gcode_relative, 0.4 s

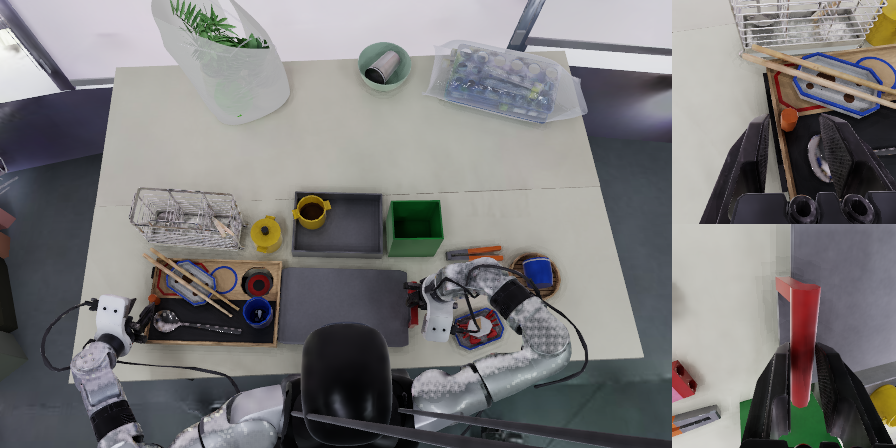R 208 -149 76, 3 34 -94, 5 94 34, 15. L 211 388 111, 77 -20 -61, -24 -97 2, 34. Camera -26 20 1103, 37 -1 -93, -3 -100 0

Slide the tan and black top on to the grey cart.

T1 G91 G1 X0.0 Y0.0 Z0.0 A0.0 B0.0 C0.0 S0.0
T2 G91 G1 X12.9 Y-4.5 Z-32.8 A0.1 B0.0 C0.0 S34.3
